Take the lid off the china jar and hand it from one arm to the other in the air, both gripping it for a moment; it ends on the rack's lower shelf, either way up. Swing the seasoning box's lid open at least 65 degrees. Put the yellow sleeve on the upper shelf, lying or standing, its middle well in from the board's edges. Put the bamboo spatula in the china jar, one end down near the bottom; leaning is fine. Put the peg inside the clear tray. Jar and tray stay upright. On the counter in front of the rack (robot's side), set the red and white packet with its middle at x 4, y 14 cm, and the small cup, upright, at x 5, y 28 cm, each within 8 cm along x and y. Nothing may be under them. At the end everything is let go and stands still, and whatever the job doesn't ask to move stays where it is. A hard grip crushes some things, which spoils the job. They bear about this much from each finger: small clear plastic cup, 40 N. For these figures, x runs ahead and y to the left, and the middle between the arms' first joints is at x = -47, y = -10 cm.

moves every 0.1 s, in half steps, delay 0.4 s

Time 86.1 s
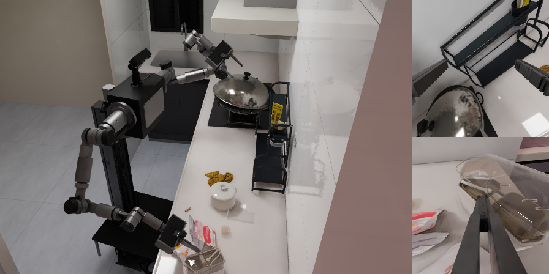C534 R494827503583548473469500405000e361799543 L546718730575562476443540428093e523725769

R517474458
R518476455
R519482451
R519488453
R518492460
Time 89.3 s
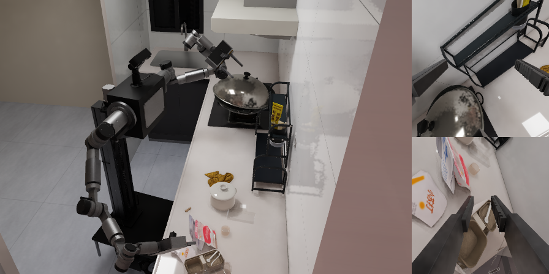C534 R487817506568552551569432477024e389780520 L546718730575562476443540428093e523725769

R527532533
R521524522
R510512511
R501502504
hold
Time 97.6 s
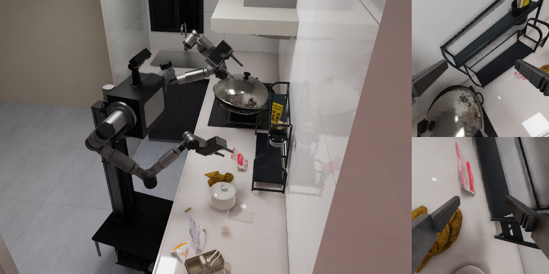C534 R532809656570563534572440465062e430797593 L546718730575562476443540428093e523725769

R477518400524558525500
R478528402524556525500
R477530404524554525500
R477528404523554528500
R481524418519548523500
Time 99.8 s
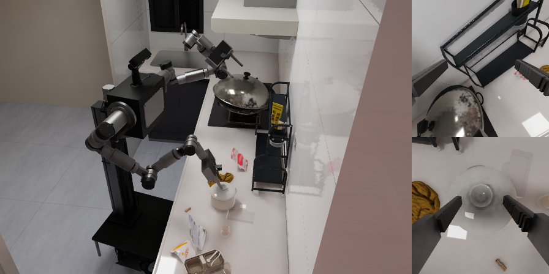C534 R521819602546589500502500400057e432794596 L546718730575562476443540428093e523725769

R502502499501500502463
R500500500500500500474
R500500500500500500482
R500500500500500500482
R500500500500500500482
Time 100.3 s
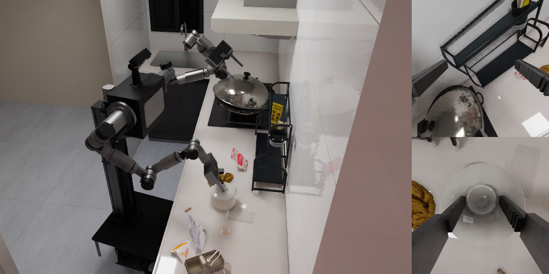C534 R524824602545589500502500400046e431794596 L546718730575562476443540428093e523725769

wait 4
R500484500 L499520485494502502460
R500466500 L497542469489502506460
R502458506502496495490 L495572449483504510462e498564524
R504456511504492492490 L493594432475508513475e491592533
R509454524507482483490 L492604429473508514488
R513452538511474473490 L491608427474508516495
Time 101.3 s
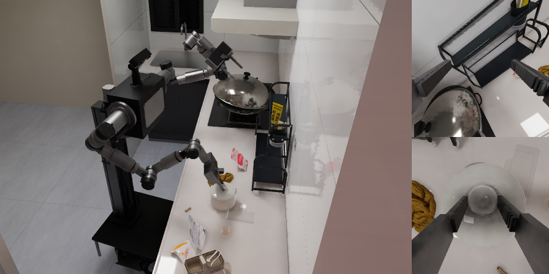C534 R523822602545589500502500400039e432794595 L546721729574562474443537427076e523729769

R513452548516468467490 L485604422468508518500
R515448554516464462490 L481602418462510520500
R515448554516462462490 L475598411457512522500
R515450554518462462490 L470598409452512526500
R515450554518464462490 L463590407447514530500
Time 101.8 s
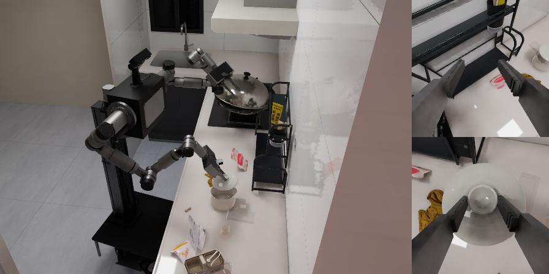C534 R526809609558580515518505402039e431795594 L544745710564561454435512425046e517756773

R515450554518464462490 L458588405441516532500
R512454547516468467490 L456582405439516532500
R510462539513472472490 L453582411441514536500
R506472530510480480490 L460570423449512531500
R505480520508488487490 L466552436456512524500
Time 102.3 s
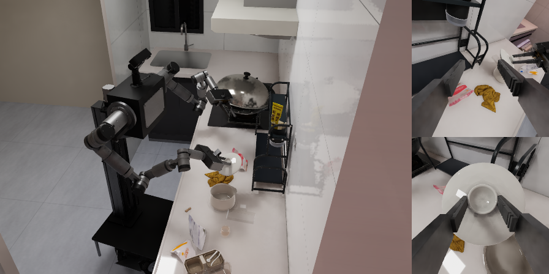C534 R530795624570551549554506416039e423801592 L537769685544544422428465440045e490795775

R503490509504494494490 L475538454470508517500
L484522467479504512500
L493510486489502506500
L497504497
hold
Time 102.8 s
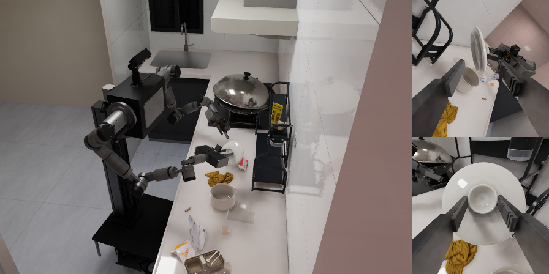C534 R532788632567532567570500429039e422802591 L527785664526512404435429473045e454811770

hold
L505496485500500500493
L511494471500500500493
L513494464
L513494459
L511494464
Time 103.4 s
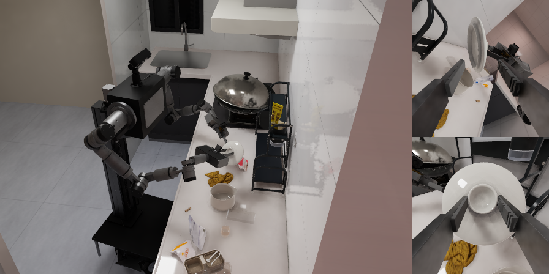C534 R532788632567531567571500429039e422801590 L525789660524505403439423481045e450812769

L508496474
L506500476
L506500475
L506500476
L507500478
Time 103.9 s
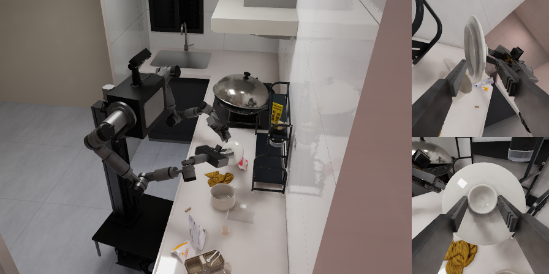C534 R532788632567531567571500429039e422801590 L528787651524505403439423481039e454812761

L502500487499500503461
L499500496499500503461
L500500500500500500472
L500500500500500500483
L500500500500500500483
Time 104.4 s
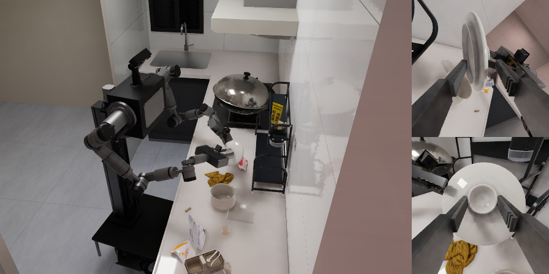C534 R532788632567531567571500429039e422801590 L530787645524505403439423481039e456811756

L500500500500500500483
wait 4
R500500500500500500518
R500500500500500500518
R500500500500500500512
hold
hold
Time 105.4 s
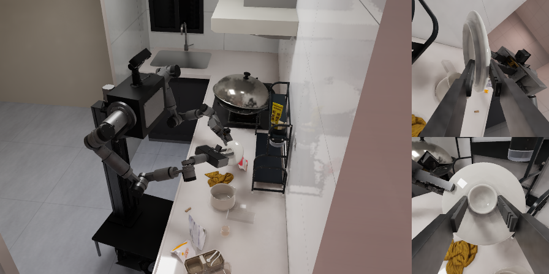C534 R532788632567531567571501429041e422801590 L530788645524505403440423481018e456811756

hold
R483492483 L506502521506500494490
R466484465 L510506545512500487490
R450496448492500507478 L517512566520500480490
R435512436486500514478 L521516577527500475490
R424532425476500521488 L527518575535500468490
R418550419468500528500 L532520571542500462490
